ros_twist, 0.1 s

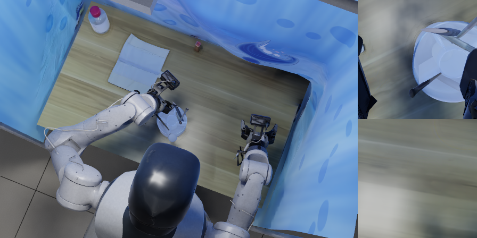R 456 -231 214, 81 15 -57, 18 -98 1, 121. L 415 126 220, 45 -23 -86, -41 -91 3, 69. Camera 48 -66 2041, 17 7 -98, 36 -93 0

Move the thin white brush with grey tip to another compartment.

right_twist: {linear: {x: 0.000, y: 0.000, z: 0.000}, angular: {x: 0.00, y: 0.00, z: 0.00}}
right_gripper: {position: 0.121}
left_twist: {linear: {x: 0.037, y: -0.133, z: -0.010}, angular: {x: 0.11, y: 0.27, z: -0.12}}
left_gripper: {position: 0.068}
